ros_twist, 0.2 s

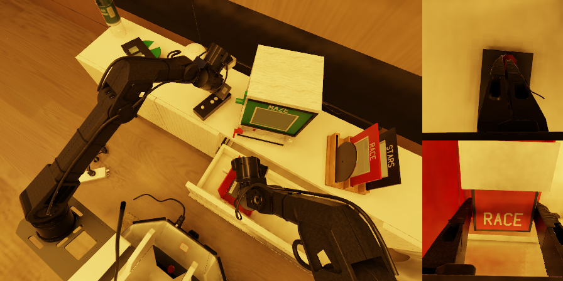R 316 -82 256, 22 1 -98, 6 -100 0, 56. L 589 181 320, 57 -9 -82, -17 -99 0, 0. Camera 183 -33 919, 32 21 -92, 54 -84 0

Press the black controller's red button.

right_twist: {linear: {x: 0.000, y: 0.000, z: 0.000}, angular: {x: 0.00, y: 0.00, z: 0.00}}
right_gripper: {position: 0.014}
left_twist: {linear: {x: 0.000, y: 0.003, z: -0.024}, angular: {x: 0.00, y: 0.00, z: 0.00}}
left_gripper: {position: 0.000}
